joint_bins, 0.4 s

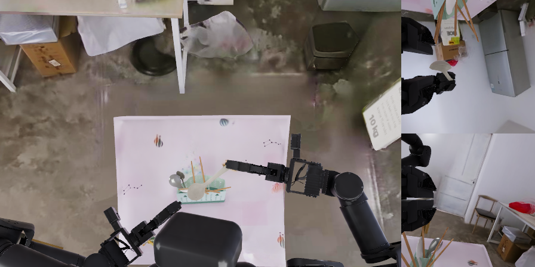R joints -6 -54 4 -113 -126 56 2, 377 -86 378, 26 95 -15, 29 -22 -93, 3. L joints 99 111 21 -141 127 -49 -46, 270 76 306, 62 -78 8, -19 -5 98, 39. Camera 0 -6 1359, 44 1 -90, 0 -100 -1

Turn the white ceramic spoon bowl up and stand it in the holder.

166 135 115 115 110 106 118 0 131 125 138 128 155 151 105 125
